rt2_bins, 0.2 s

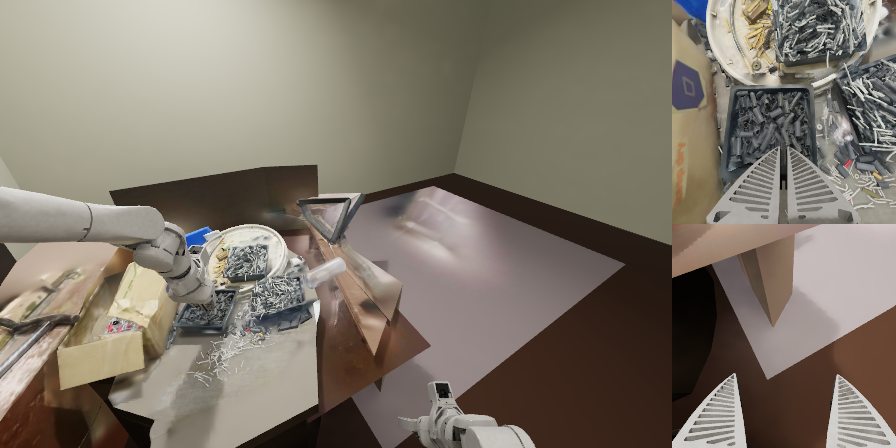R 432 -216 -152, 50 2 -87, 1 -100 -2, 119. L 621 407 85, 37 9 -92, 3 -100 -8, 6. Base. Camera 40 23 698, 87 1 -49, 1 -100 0

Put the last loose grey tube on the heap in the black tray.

0 128 128 128 128 128 128 2 128 128 120 128 128 128 247 128 128 128
